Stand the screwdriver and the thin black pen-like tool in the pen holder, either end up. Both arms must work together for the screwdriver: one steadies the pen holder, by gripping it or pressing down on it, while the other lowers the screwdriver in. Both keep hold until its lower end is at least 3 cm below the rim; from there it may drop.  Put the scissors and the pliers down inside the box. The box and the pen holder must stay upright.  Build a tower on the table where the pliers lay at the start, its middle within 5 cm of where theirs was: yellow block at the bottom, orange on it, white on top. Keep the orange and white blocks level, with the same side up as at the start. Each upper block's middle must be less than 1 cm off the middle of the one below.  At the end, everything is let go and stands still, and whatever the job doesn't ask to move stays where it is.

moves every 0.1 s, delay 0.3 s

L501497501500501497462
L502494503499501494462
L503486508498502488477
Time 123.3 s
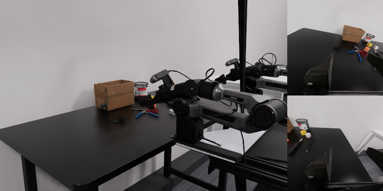C513 R614566618445536576577487562100 L506566503434534567565481574100

L503477512496502484495
L501473519496502480500
L500473524495501478500
L498477532493499477500
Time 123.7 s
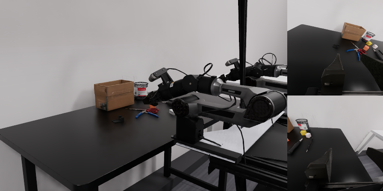C513 R614566618445536576577487562100 L507564504438542566564478574063

L497480537492498477500
L496485540490496480500
L494489541489496484500
L496493533491496488500
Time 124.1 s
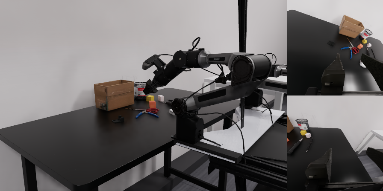C513 R614566618445536576577487562100 L507556512452561563558468575063

L498498533491496491500
L499502536491496491500
L499503537491495492500
L501506539491495493500
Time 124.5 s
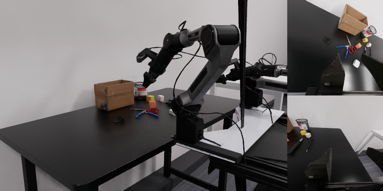C513 R614566618445536576577487562100 L506553525463576553549468581063

L503510540490494494500
L504511541490494495500
L503507527493496497500
L505510526493496498500
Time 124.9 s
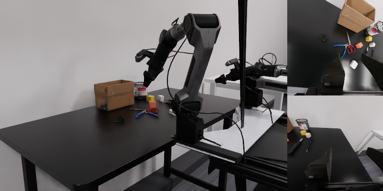C513 R614566618445536576577487562100 L507557539469586540541475588063

L507514529492496498500
L509518535491495498500
L506513526494496499500
L508515524494496500500
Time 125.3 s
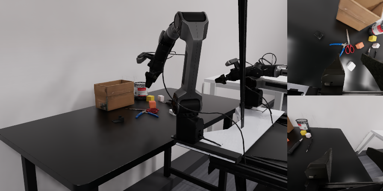C513 R614566618445536576577487562100 L509560548471590531536480591063

L510519525493495501500
L512523530492494501500
L509517521494496501500
L508520519495496502500
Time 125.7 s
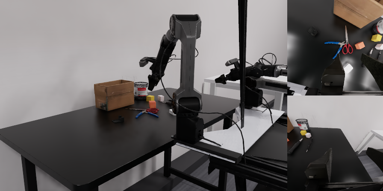C513 R614566618445536576577487562100 L512566557471593523532487594063

L507523517495496503500
L507525518495496503500
L505518512496498502500
L502515508
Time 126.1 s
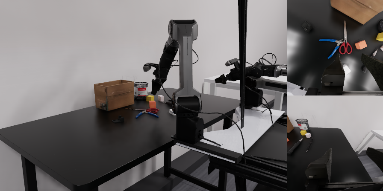C513 R614566618445536576577487562100 L516574565470594514527494596063

L499513505
L498513505
L498513505
L499512504
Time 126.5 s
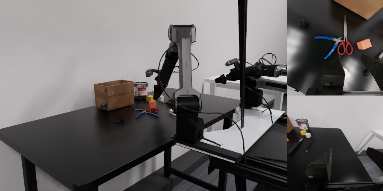C513 R614566618445536576577487562100 L517582568468594509525499597063

L498511503
L498510502
L498510502
L497511501
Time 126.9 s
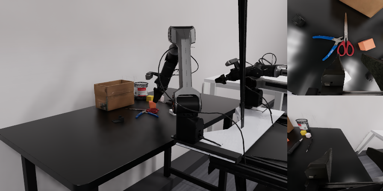C513 R614566618445536576577487562100 L517585568468594508525500597063

L497508501
L498505501
L498502501
L498502501
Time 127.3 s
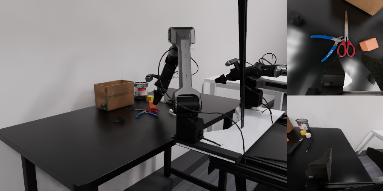C513 R614566618445536576577487562100 L517588569468594509525500597063

L498502501
L498502501
L499502501
L499501500
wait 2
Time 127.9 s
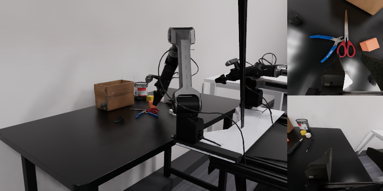C513 R614566618445536576577487562100 L517589569467594509525500597063

hold
L499504501500499500466
L498507501500499501466
L496513501500499501480
L496517502
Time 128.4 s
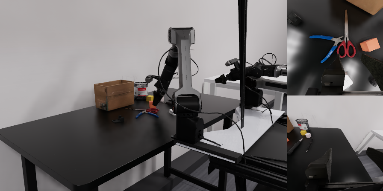C513 R614566618445536576577487562100 L517589569467594509525500597049

L496519502
L496520501
L497516501
L498513501
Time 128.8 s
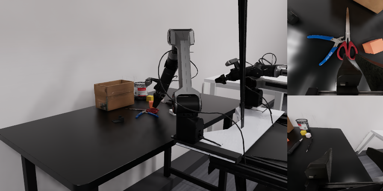C513 R614566618445536576577487562100 L516594569466594508524500597029

L498508501
L499505500
L499503500
L500503500
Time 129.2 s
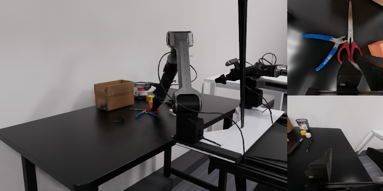C513 R614566618445536576577487562100 L515599569466594509524500597029

L500503499499500500494
L500503499499500500494
L500503498499500500474
L500503498499500499476
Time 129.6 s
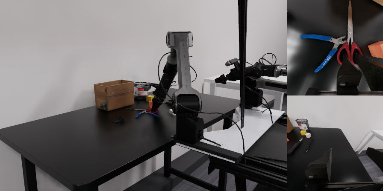C513 R614566618445536576577487562100 L514599570466594509524499597028

L500503498499500499485
L500503498499500500485
L500503498499500500485
L500499498
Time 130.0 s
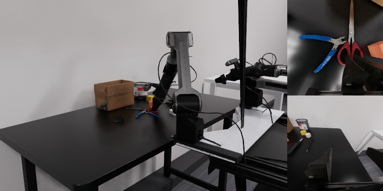C513 R614566618445536576577487562100 L514599570466593510525499597016

L500496498
L500484498
L500473499
L500459499
L500446502
L500448504503500501490
L501457503
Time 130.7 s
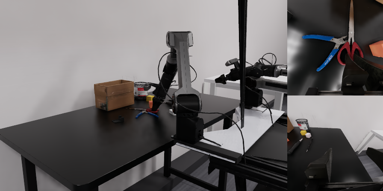C513 R614566618445536576577487562100 L515598568466594507525502597016

L501471503
L501480503
L501484504
L501484504503500500490
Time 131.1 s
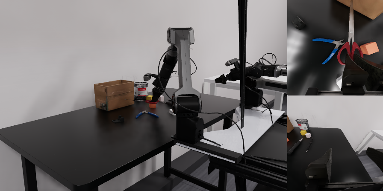C513 R614566618445536576577487562100 L514587569466594507524502597016

L501484504503500500490
L501485504503500500490
L500487504
L500492502
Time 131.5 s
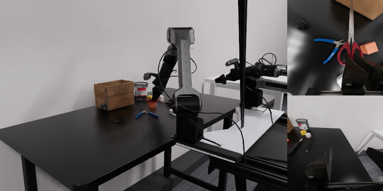C513 R614566618445536576577487562100 L514586568466594506524502597016

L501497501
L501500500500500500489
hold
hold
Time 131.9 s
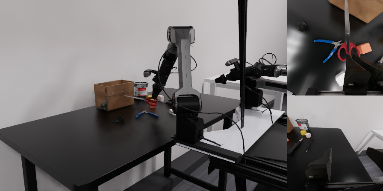C513 R614566618445536576577487562100 L514582570466594509524500597006

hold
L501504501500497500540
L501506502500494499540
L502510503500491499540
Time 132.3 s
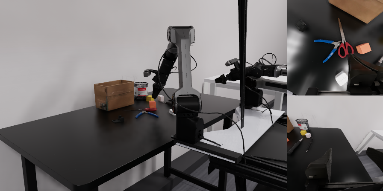C513 R614566618445536576577487562100 L514582570466594509524500597000

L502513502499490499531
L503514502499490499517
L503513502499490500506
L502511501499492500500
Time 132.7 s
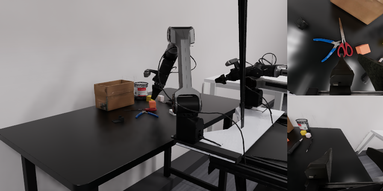C513 R614566618445536576577487562100 L514583570466594508518499598050

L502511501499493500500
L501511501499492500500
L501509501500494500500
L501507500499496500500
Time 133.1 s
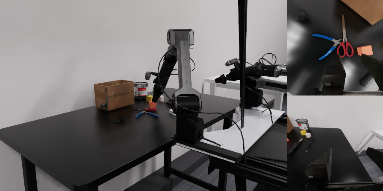C513 R614566618445536576577487562100 L515586571466594504508499600061

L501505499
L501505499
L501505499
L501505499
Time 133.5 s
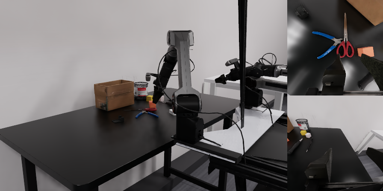C513 R614566618445536576577487562100 L515587572466594502503499600061

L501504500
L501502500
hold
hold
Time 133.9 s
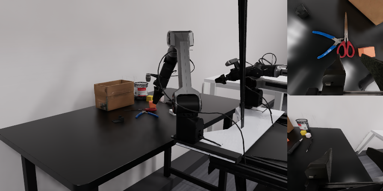C513 R614566618445536576577487562100 L515588571466594501503500600061

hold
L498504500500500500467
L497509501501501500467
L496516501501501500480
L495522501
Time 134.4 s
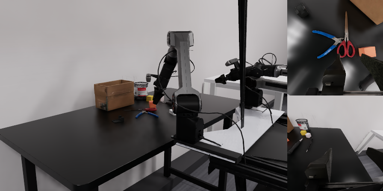C513 R614566618445536576577487562100 L515588571465594501503500600055

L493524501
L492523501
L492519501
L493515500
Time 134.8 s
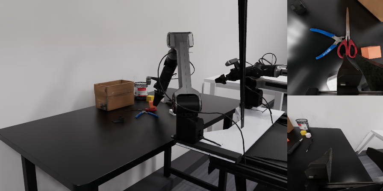C513 R614566618445536576577487562100 L516592571466594501503500600028

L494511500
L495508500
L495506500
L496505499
